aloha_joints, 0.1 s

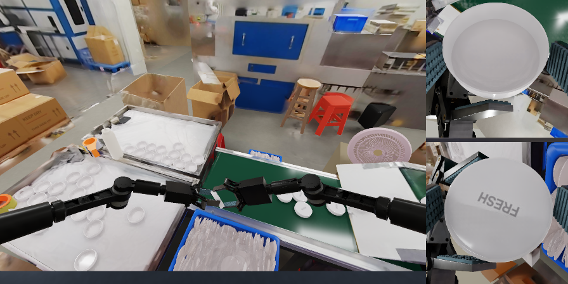R joints -35 46 -82 142 31 10, 496 -17 197, 15 85 -50, -30 -44 -84, 82. L joints 35 50 -77 29 -37 72, 491 -1 205, 10 -90 -42, 83 31 -46, 78. Torso joints 324. Base. Camera 107 0 838, 76 1 -65, 0 -100 -1
[0.607, 0.879, -1.337, 0.506, -0.639, 1.255, 0.92, -0.617, 0.809, -1.433, 2.473, 0.549, 0.172, 0.97, 0.324, 0.000, 0.000, 0.000]

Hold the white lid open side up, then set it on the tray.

[0.607, 0.879, -1.339, 0.506, -0.639, 1.259, 0.78, -0.617, 0.800, -1.440, 2.477, 0.550, 0.172, 1.00, 0.324, 0.000, 0.000, 0.000]
